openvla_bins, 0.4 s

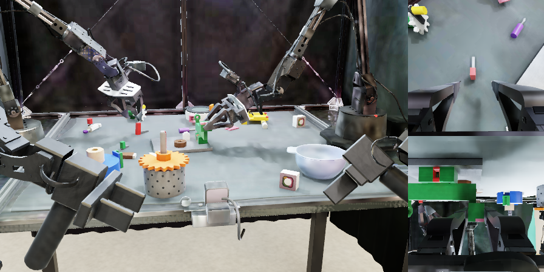R 13 -33 1078, -89 45 -6, 22 30 -93, 19. L -217 -62 1201, 32 70 64, 79 18 -59, 44. Camera 369, 0 -95 -30

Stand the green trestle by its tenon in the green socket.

128 129 128 128 129 128 136 128 128 128 128 128 128 187
